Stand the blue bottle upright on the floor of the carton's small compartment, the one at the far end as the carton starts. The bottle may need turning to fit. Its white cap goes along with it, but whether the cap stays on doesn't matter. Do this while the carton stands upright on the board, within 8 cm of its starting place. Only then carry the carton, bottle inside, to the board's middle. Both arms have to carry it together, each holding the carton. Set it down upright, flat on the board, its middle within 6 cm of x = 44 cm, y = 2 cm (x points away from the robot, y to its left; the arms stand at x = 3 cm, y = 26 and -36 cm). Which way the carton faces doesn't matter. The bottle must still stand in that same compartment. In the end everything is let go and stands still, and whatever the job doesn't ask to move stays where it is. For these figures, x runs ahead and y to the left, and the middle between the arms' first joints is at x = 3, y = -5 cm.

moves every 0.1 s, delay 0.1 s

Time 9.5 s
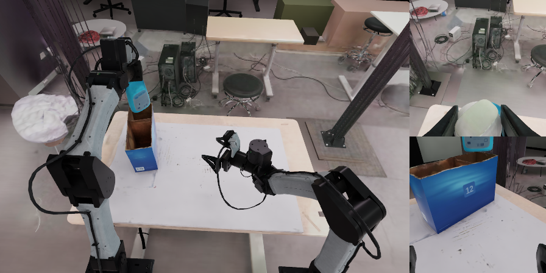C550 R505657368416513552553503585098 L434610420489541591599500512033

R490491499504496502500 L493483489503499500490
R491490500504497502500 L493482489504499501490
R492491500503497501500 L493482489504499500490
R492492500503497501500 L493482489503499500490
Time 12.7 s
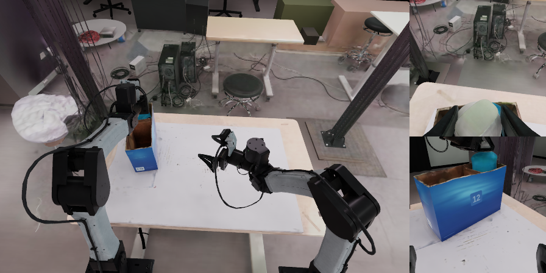C550 R502654368413509549549501587098 L432646419488540591599500513033

L502516497
L502515497
L502516498
L502514498
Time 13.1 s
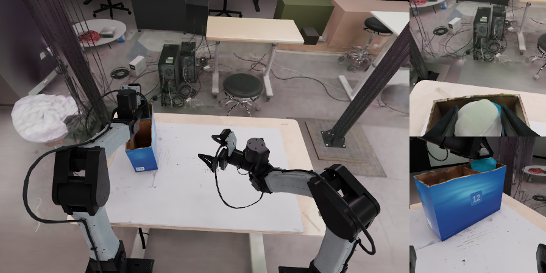C550 R502654368413509549549501587098 L432650418488539591599500513033

L502511499
L502509499
L502509500
L502509500
L502509500
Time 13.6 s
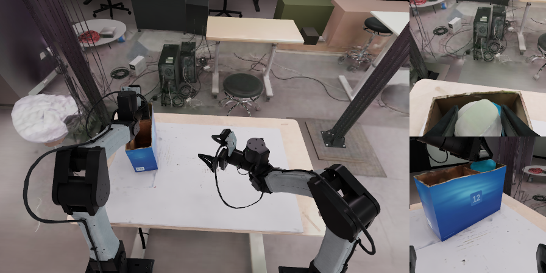C550 R502654368413509549549501587098 L432651418488539591599500513033

L501508499
L500505499
hold
hold
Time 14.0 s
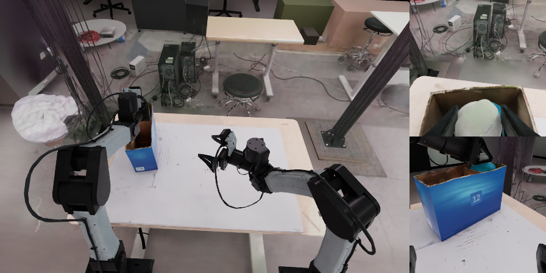C550 R502654368413509549549501587098 L432653418488540591599500513033

hold
L500500500500499500525
L500500500500499500525
L499500500500500500521
hold
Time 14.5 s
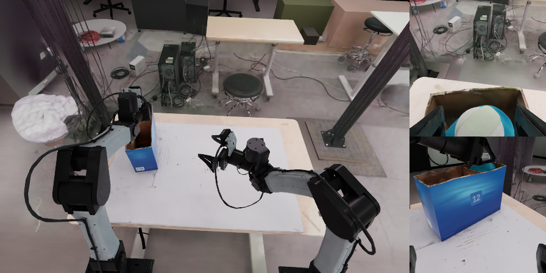C550 R502654368413509549549501587098 L432652418488539591599500513057

hold
hold
L501493495
L502486490
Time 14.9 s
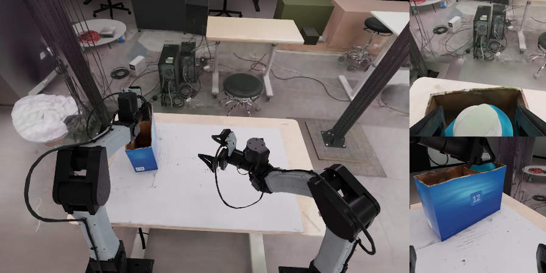C550 R502654368413509549549501587098 L432653418488539591599500513057

L501469480499500500500
L500450472500499500500
L495451468494499498500
L489461468487498497500
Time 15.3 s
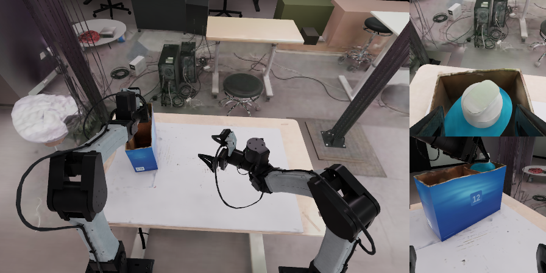C550 R502654368413509549549501587098 L432651411488549586599502513057

L485473473484497495500
L481477475484496494500
L481481478485496494500
L484488481485497494500
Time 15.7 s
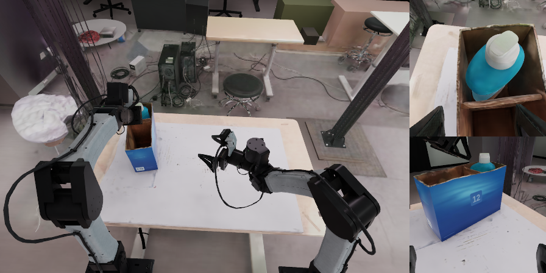C550 R502654368413509549549501587098 L428649398487572568599504515057

L490504491490498495486
L494517498494499496486
L498521500497500497486
L499521499499500497492
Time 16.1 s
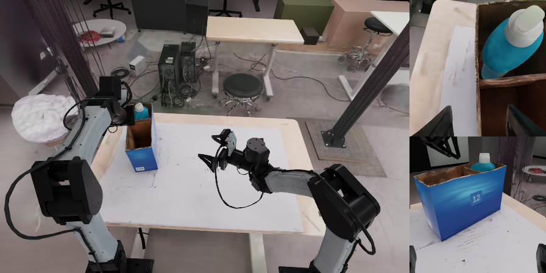C550 R502654368413509549549501587098 L424651394488580559599503517040

L499516498
L499509498
L498502499
L498500499
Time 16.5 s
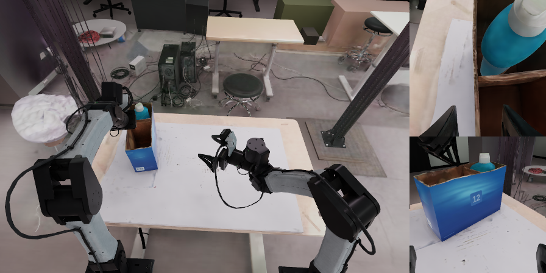C550 R502654368413509549549501587098 L425655394489581558599502516036

L498501499
L498500499
hold
hold
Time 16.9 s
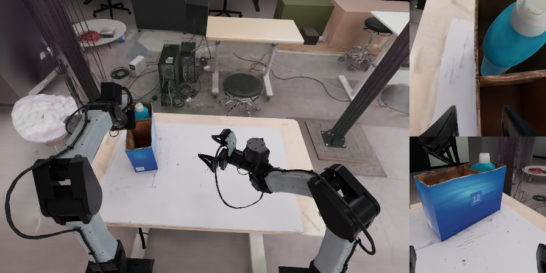C550 R502654368413509549549501587098 L424655394489581558599501516036

hold
hold
hold
L500504500
L499509500
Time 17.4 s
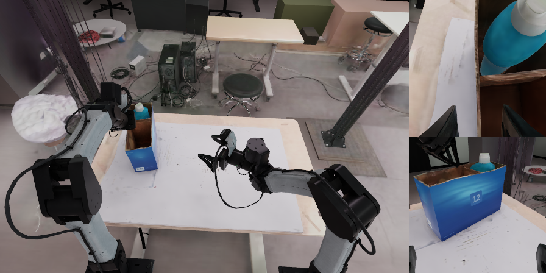C550 R502654368413509549549501587098 L424655394490581558599501516036

L499517498499499500493
L499522498499499500493
L500520498499499500495
L499516497
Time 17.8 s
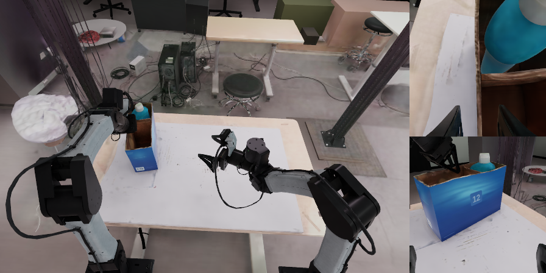C550 R502654368413509549549501587098 L424661394490581558599500517030

L499509499
L499504499
hold
hold
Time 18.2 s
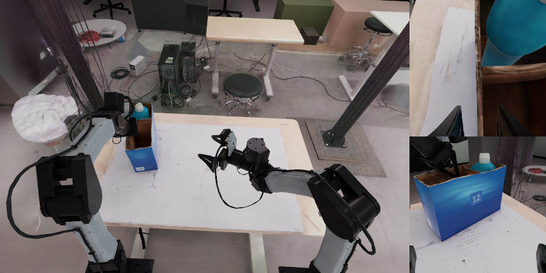C550 R502654368413509549549501587098 L424664393490581558599500517029

L499500500500500501471
L499500500500500501471
L499500500500500501492
hold
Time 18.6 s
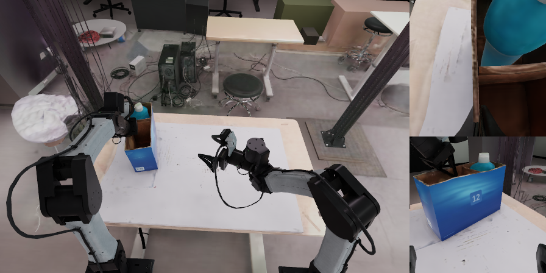C550 R502654368413509549549501587098 L424664393490581558599500517003

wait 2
R492505497499502499500 L501500499500499500497
R484510495499504499500 L502500498500497499497
R465522488498508498500 L504500495500493500497
R452532485497513497500 L506501492500489500497
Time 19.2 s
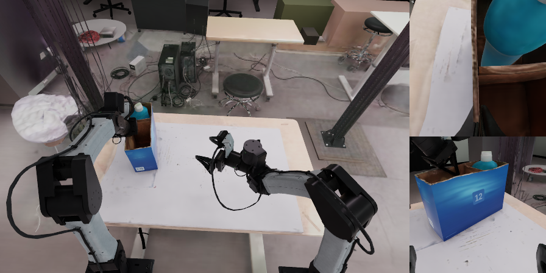C550 R496657366414510550550500587098 L424664393489581558598500518003

R444539484496518496500 L506501490500486499497
R444537489497522496500 L510501489499487499497
R449532495498524497500 L510501490499490498497
R454529499498525497500 L508501491499492498497
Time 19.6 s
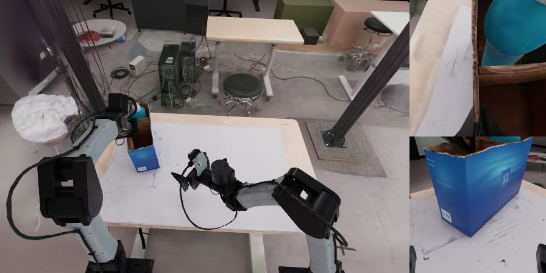C550 R476670357419517557557500582098 L424664392482580557596502528003

R465523505498523498500 L506501492499494498497
R474518508499520499500 L506501493499496498497
R479511514499517500500 L507501494499497498497
R479509517499514500500 L507501494499498498497
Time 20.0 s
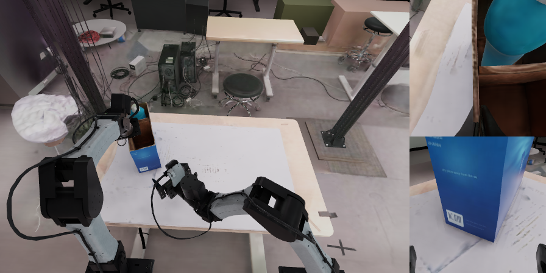C550 R461679355431520569571498571098 L424664391479580556595502533003

R481506515500511501500 L507501494499498498497
R484505512500508501500 L506501495
R491504506499506500500 L505501497
R497502503499504500500 L504501499
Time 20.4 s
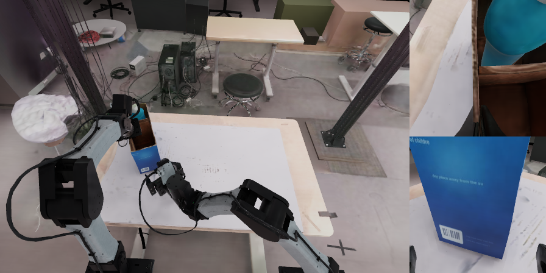C550 R454681360438520576577498564098 L425664390478580555594501535003

L503501499
L503500500
L503500500
L503500500
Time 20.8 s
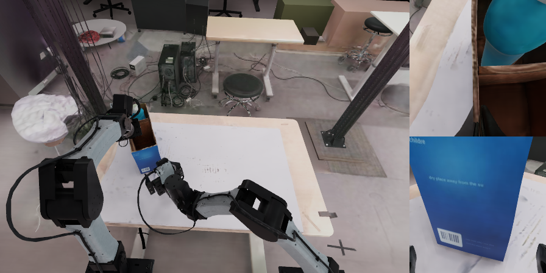C550 R454681360440520577578498562098 L425664390478581555593501536003

R499501499 L502500501
R499502499 L502500501
R499502499 L502500500
L502500501
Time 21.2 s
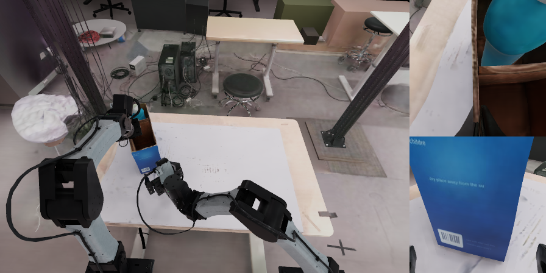C550 R454682360440520577579498561098 L425664390478581555593501536003

L502500501
L502500501
L502500501
R498500503 L502500500
R496501505500502500500 L502500501
R493502508500503500500 L502500500
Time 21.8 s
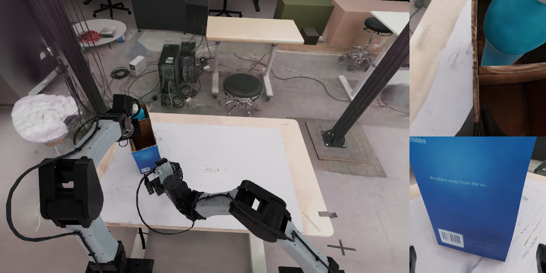C550 R453682360440521578579498561098 L425664390478581555593501536003

R492504511500505500500
R491503511500505500500
R490503511501506500500
R489502509501506501500
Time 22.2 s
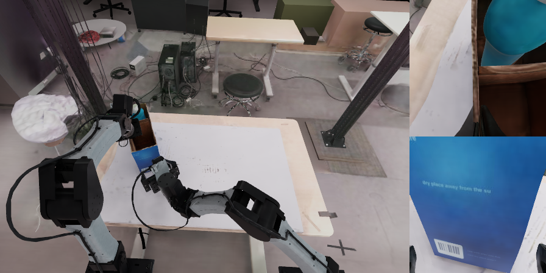C550 R450683364444521580581498558098 L425664390478581555593501536003

R489502507500506501500
R490502505500507500500
R491500506500508501500
R493499506501509501500
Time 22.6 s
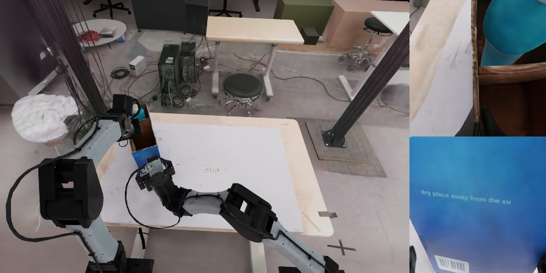C550 R446684366450521584585497552098 L425664390478581555594501535003

R494499504501509501500
R495500503500508501500
R495500504500508501500
R496499505500508502500
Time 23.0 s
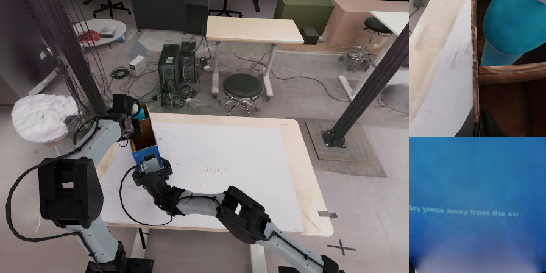C550 R445684369460521589591496542098 L425664390478581555594501535003

R496500505500508502500
R497500503500506501500
R498500502501504501500
R498500499
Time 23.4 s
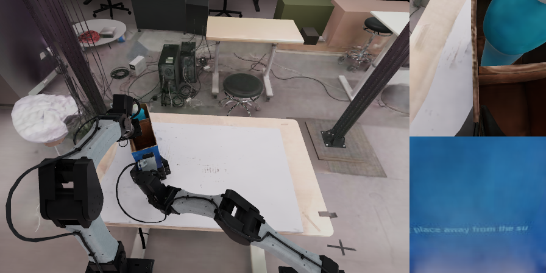C550 R444685371467520592594496534098 L425664390478581555594501535003

R498500499
R498500498
R498500498
R498500498
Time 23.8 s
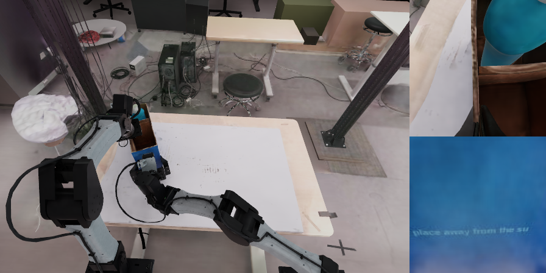C550 R444684371469520593594497533098 L425664390479581555594501535003

R498500498
R498500498
R498500498
R498500498
R498500498
R498500499
R498501499
R498500499
R499500498
R499500499
R499500499499500500460
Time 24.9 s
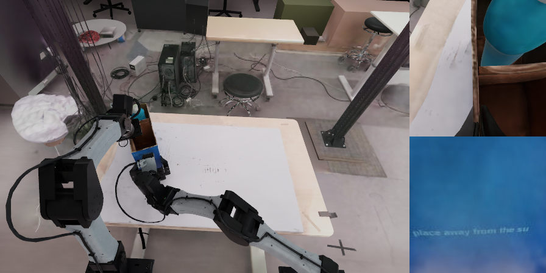C550 R444684371469519593595497532098 L425664390479581555594501535003

R499500499499500500460
R498500499500499501460
R499500499500499501460
R499500499500499500460
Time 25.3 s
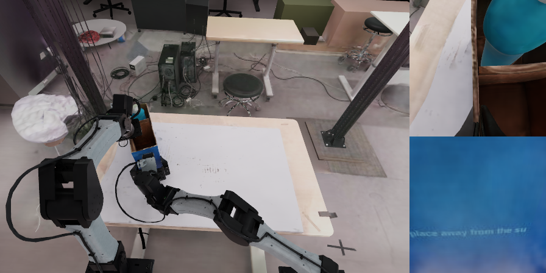C550 R444685371470520593595497532096 L425664390479581555594501535003

R500495500 L500495500
R500490500 L500490500
R500476500 L500475501
R500462500 L500461502
R508450502 L507449504504500500497
R516443506 L515442507507500500497
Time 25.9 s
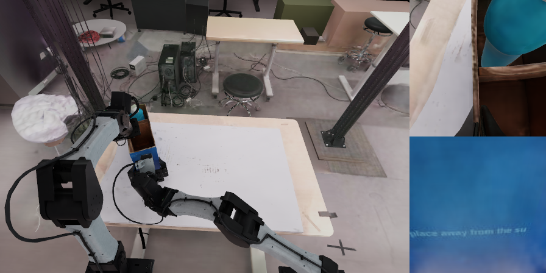C550 R443681369470521593595498531096 L425661387478584550594503535003

R533452501 L532450501507500500497
R546461496 L545459496508499500497
R554472492502499498490 L553471491507498500497
R555475489502498499490 L553473488508497500497
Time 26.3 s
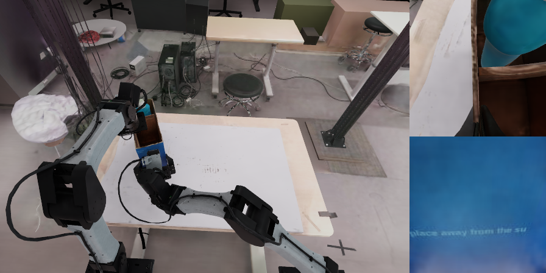C550 R454674366472521594596498529096 L436653385480584550594503533003

R555477487503497499490 L553475486509497501497
R556478487503496499490 L553477486509496500497
R556480487502496498490 L552480485508496500497
R555481487502496498490 L551482485508495500497
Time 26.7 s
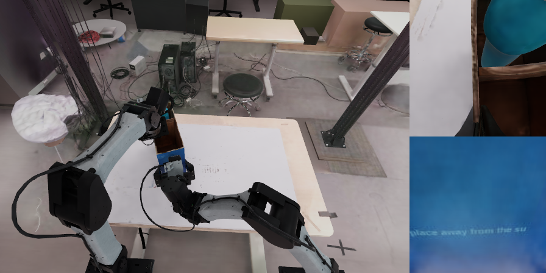C550 R473673360473521594596498528096 L455653379481584550595503531003

R554481488502495499490 L552481487508495501497
R554482488502495499490 L554482490508496501497
R552486491502496499490 L552488494508496500497
R548491492502496499490 L548493495508497500497
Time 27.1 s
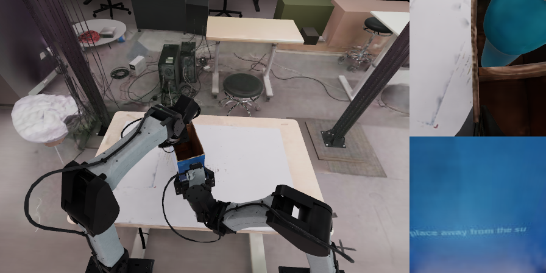C550 R491672352472521594596498529096 L473652371480584550595503532003

R537496495502496499490 L537498498508497501497
R529499497502496500490 L529501501508497501497
R518503500503497500490 L519506504507497502497
R512508502502497500490 L513511506507498502497
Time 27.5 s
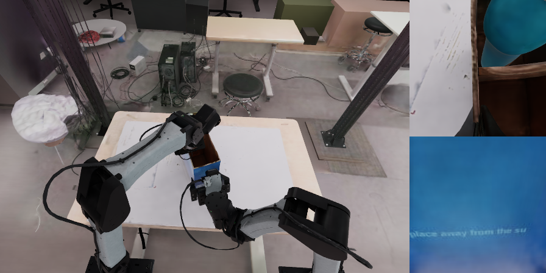C550 R503675349471521593595497530096 L484655368480584550594502533003

R506513504502497500490 L507517508507498502497
R503518505 L502523508506498503497
R501513504 L500517507505498503497
R501506504 L500510507505498503497
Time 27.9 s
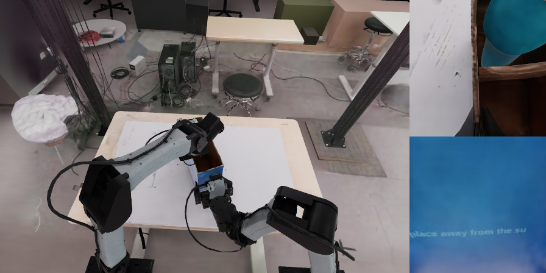C550 R506683349471521593595496530096 L487663367481584551594501534003

R501498505 L500502508506498503497
R501495505 L501499508506499503497
R501494504 L500499508505499503497
R502495505 L500499508505499503497
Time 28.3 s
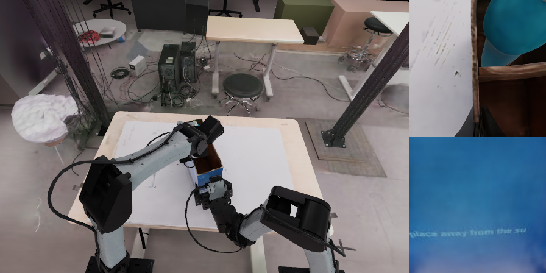C550 R505684349471520593595496531096 L487664367480583552594501534003

R502495505 L500499508505499503497
R501494505 L500499508505499503497
R500495503 L500499507504499502497
R500495501 L499499506503499503497
R499495500 L499500504502499502497
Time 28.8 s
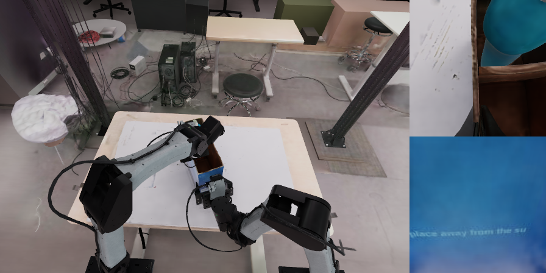C550 R506684350470520593595496531096 L487664368480582554594500534003

R499495500 L500500503
R499495500 L499500503
R499496499 L499500503
R498496499 L499500502
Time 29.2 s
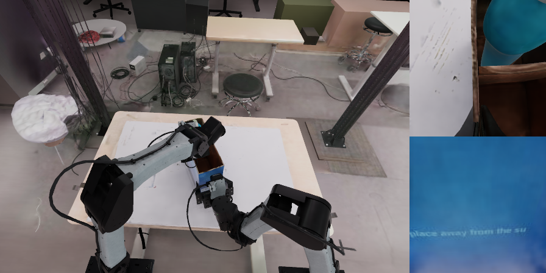C550 R506684350470520593595496532096 L487664369479581555594501535003

R499496499 L499500502
R499496499 L499500502
R499496499 L499500502
R499496499 L499500502
R499496499
R499496499
R499496499
R499496499
R499497499500500501514 L499500502500500501527
R499497499 L499500502500500501527
L498499501500500501517
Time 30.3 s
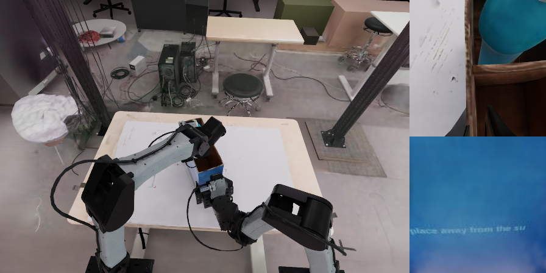C550 R505682350467519592594498534097 L488666369479581554594501535020

R507512503499504497500 L496490501
R509516504498505496500 L496489501
R509516504498505496500 L496489501
R509515498498505496500 L496482500
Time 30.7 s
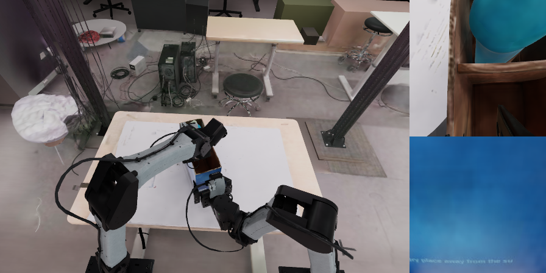C550 R503680349464517592593500536098 L488667369479582554594502534029

R511512493499504497500 L496474500
R511508487499503498500 L495460497503499498505
R513508483499503498500 L493451492503499498505
R514501479499503499500 L489450482503499498514
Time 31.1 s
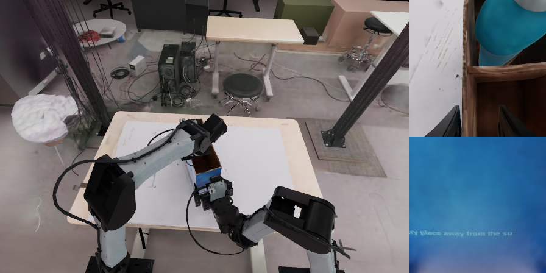C550 R505683347466519592594497535098 L487660368477582552594504534032

R515492478500503501500 L487453475504499497513
R517479474501503503500 L487460469504499498517
R519473470500503503500 L487463469504498498511
R517477475500504502500 L489472477503497498509
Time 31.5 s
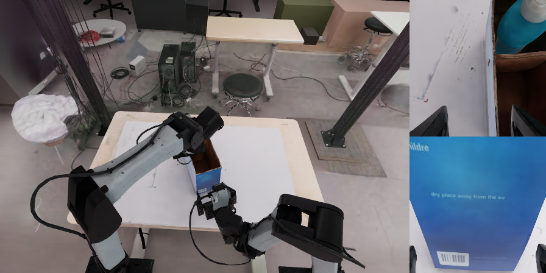C550 R508681338466520592593494536098 L483646358479582553595504532053

R515481483501504503500 L491479485504497498500
R513491493500505502500 L495488493503497499500
R512498497500504501500 L497494497502498500500
R509498499500503502500 L498496500502498500500
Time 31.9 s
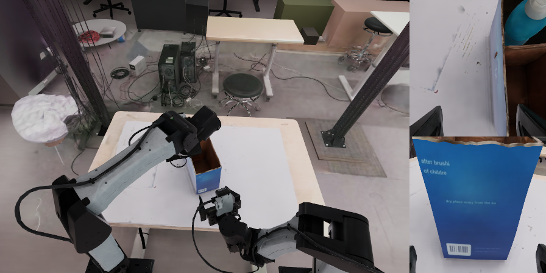C550 R510676333466519592594495535098 L481640353480582554594502533059

R508498499500503502500 L498497500502498500500
R507498499 L498497500502498500500
R507498499 L498497500502498500500
R505498499 L498498500
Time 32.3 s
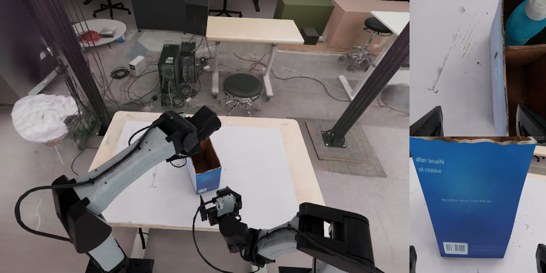C550 R511676333468519593594495534098 L481640353480582554594502533059

R503497499 L498498500
R501498500 L499498499
L499499499
hold
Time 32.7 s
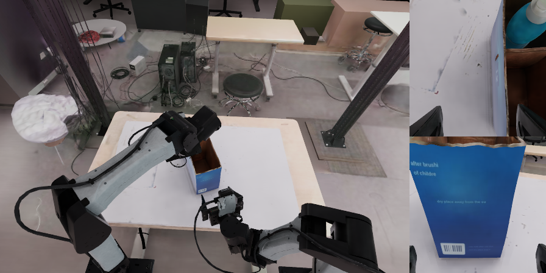C550 R512675333469519593595497532098 L480639353479581555594501534059

hold
hold
hold
hold
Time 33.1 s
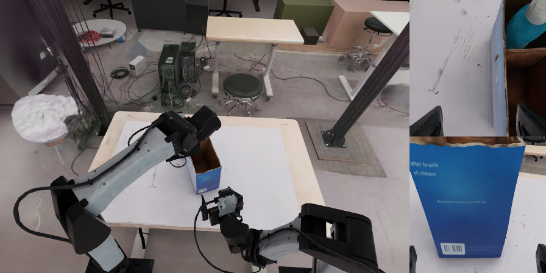C550 R512675333469519593595497532098 L480639353479581555594501535059

hold
hold
hold
hold
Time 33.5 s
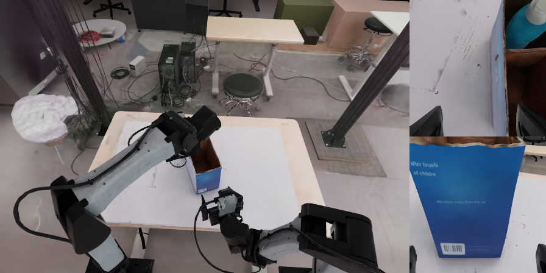C550 R512675333469519593595497532098 L480639353479581555594501535059

hold
hold
hold
hold
